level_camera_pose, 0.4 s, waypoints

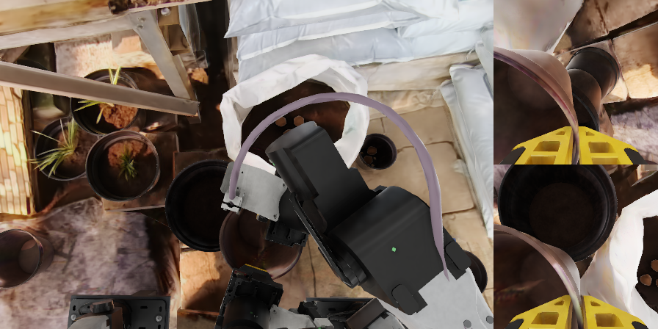R 29 486 53, -39 90 18, 29 -7 95, 6. L 5 509 -64, 8 92 38, -29 39 -87, 3. Camera 881, -1 97 22, 100 1 0
R507621263461590518529493595006 L501627234508592538471539413003

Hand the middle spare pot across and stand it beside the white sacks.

R507622263462591518531495595000 L502627234509592538471539413026
